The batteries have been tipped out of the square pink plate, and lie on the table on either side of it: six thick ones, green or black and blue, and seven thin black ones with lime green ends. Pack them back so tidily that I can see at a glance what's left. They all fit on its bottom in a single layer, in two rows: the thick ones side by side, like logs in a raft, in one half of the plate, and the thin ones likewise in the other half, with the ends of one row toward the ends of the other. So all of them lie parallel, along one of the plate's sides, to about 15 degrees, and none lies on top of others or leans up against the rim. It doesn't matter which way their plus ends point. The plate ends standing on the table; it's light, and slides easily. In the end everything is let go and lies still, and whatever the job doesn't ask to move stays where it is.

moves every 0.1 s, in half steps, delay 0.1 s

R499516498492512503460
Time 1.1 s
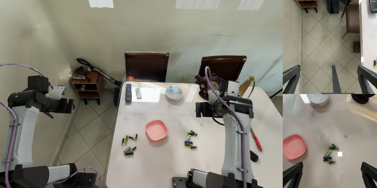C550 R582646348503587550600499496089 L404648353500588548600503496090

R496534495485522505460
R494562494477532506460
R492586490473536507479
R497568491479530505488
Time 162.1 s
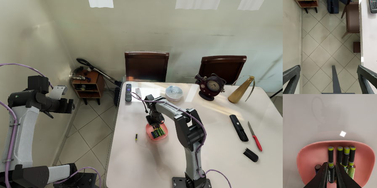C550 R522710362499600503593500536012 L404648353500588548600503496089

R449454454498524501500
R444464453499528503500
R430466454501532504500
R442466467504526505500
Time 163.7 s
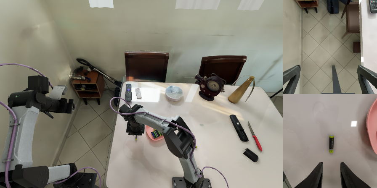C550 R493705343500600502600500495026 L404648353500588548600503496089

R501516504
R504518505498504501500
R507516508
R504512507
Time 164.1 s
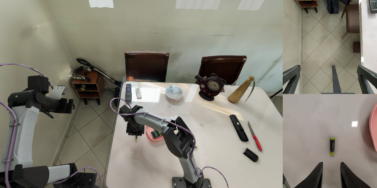C550 R493707343499600503600501494026 L404648353500588548600503496089

R506508504
R503504503
R503504501
hold
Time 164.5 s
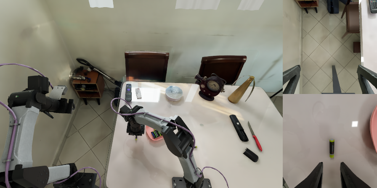C550 R493708344499600503600501493026 L404648353500588548600503496089

hold
hold
hold
hold
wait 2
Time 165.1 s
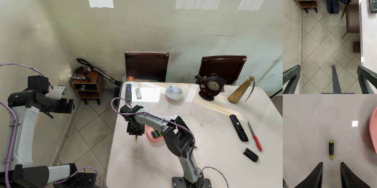C550 R494708344499600502600501493026 L404648353500588548600503496089

R500518500
R500530500
R501540502
R497528505
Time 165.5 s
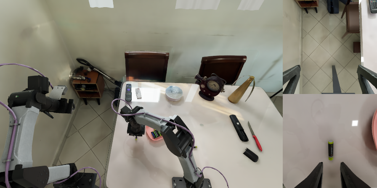C550 R494711344500600501600501493026 L404648353500588548600503496089

R494520506
R492514507
R495516504
R497518503
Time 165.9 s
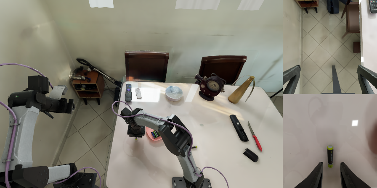C550 R494715344499600501600501493026 L404648353500588548600503496089

R497512503
R497512503
R497512503
R497514503
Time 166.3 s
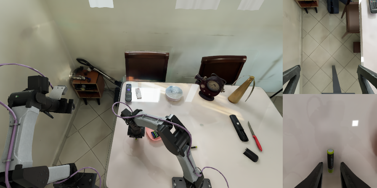C550 R494717344499600501600501493026 L404648353500588548600503496089

R497510503
R497504503
hold
hold
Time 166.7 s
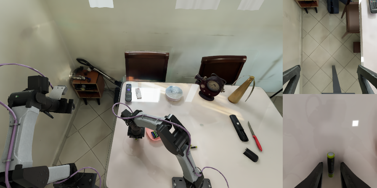C550 R494719344499600501600501493026 L404648353500588548600503496089

hold
R498498501500502500481
R500498500500502500481
R500498500500502500491
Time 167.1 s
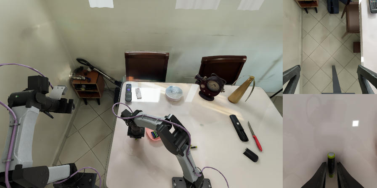C550 R494719344499600502600501493016 L404648353500588548600503496089

hold
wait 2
R494450506503500503500
R487402513509500508500
R513394519508486504500
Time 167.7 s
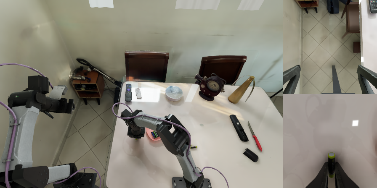C550 R494719344499600501600501492009 L404648353500588548600503496089

R541400522506472500500
R571420529506464498500
R584440537505458496500
R574454536508460497500
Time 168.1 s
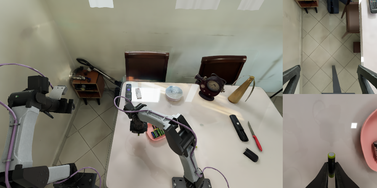C550 R499707349498600502600502501009 L404648353500588548600503496089

R573460534508458499500
R570464533510456499500
R567464535511458501500
R544466525511468501500
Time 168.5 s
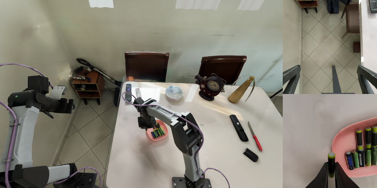C550 R511705355498600502599501516009 L404648353500588548600503496089

R534474520511466502500
R529480518511464502500
R530482519511462502500
R522478522514472504500
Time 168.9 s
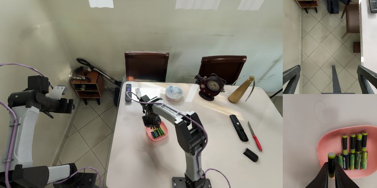C550 R517705357498600502596501529009 L404648353500588548600503496089

R508482518514480504500
R498486511512486504500
R495490510512490504500
R496492508509492503500
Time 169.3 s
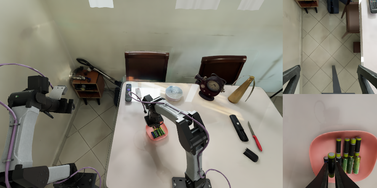C550 R520706359497600504593501536009 L404648353500588548600503496089

R496490508509494503500
R494492508509494503500
R496496508509496503500
R496494506507496502500
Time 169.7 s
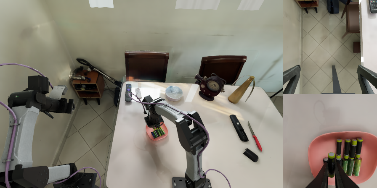C550 R520708359497600504593501538009 L404648353500588548600503496089

R496490508507496502500
R496486508507496502500
R496486508507496502500
R496486508507496502500
R496486508507496502500
R496486506507496502500
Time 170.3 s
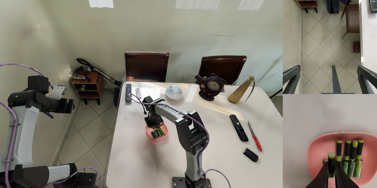C550 R520709359497600504592501538009 L404648353500588548600503496089

R497486505507498502500
R499488503
R501490502
R500494500
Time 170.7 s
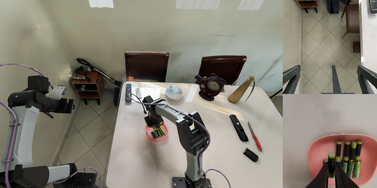C550 R519708359496600506592501539009 L404648353500588548600503496089

hold
hold
hold
R493518498498498501500
R489532498
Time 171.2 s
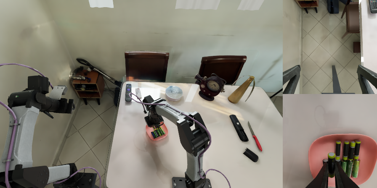C550 R520707360496600508592501539009 L404648353500588548600503496089

R484542497
R484540497497496499500
R487542498
R491546499
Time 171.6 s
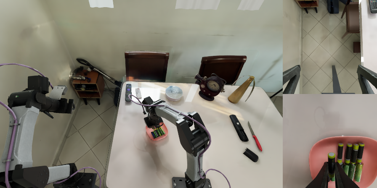C550 R519709360495599509592501540009 L404648353500588548600503496089

R497550497495500497500
R498550494494500496500
R499542496495500497500
R502538499495502497500
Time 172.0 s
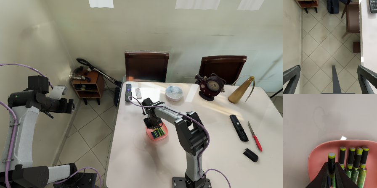C550 R518712360495599510591501540009 L404648353500588548600503496089

R504538501495502497500
R506538500492502496500
R505536496492502496500
R504534494492502496500
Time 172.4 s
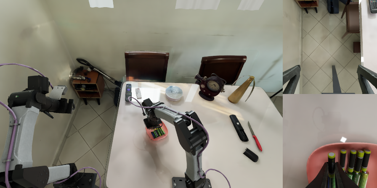C550 R518714360494599510591501540009 L404648353500588548600503496089

R503528497494502496500
R503528497492502496500
R503528497492502496500
R503528495492502496500
